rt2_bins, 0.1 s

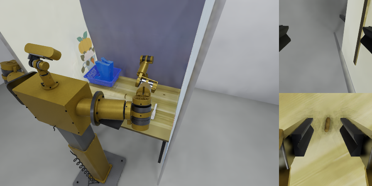R 625 -281 34, 10 -6 -99, -56 -83 -1, 39. L 344 487 164, -2 0 -100, 0 -100 0, 91. Camera -390 -581 995, 68 24 -69, 33 -94 0

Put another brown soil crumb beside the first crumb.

0 128 127 124 129 128 128 139 128 128 128 128 128 128 0
